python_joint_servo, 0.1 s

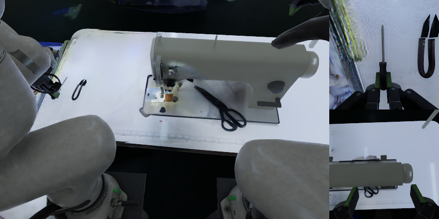R joints -4 -63 -7 -161 -3 127 -4, 351 -289 399, 48 -1 -88, -3 -100 0, 91. L joints 27 16 5 -150 -28 169 73, 362 477 16, 10 -1 -100, -21 -98 -1, 14. Camera -105 0 723, 51 6 -86, 6 -100 -3
right.servo_j([-0.069, -1.095, -0.116, -2.810, -0.050, 2.220, -0.070])
right.gripper.move(0.091)
left.servo_j([0.466, 0.278, 0.082, -2.617, -0.486, 2.953, 1.266])
left.gripper.move(0.014)

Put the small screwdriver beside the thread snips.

right.servo_j([-0.057, -1.049, -0.118, -2.769, -0.034, 2.189, -0.061])
left.gripper.move(0.031)
